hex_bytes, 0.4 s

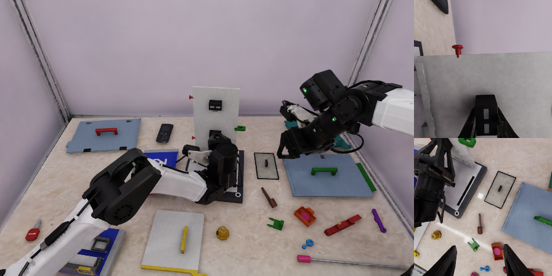R 218 472 501, -30 88 36, 91 14 40, 59. L 30 553 660, -13 0 99, -2 -100 0, 24. Camera 664, 0 65 76, 100 0 0

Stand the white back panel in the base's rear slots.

8008008008008008005B68078097F97FC81B800994
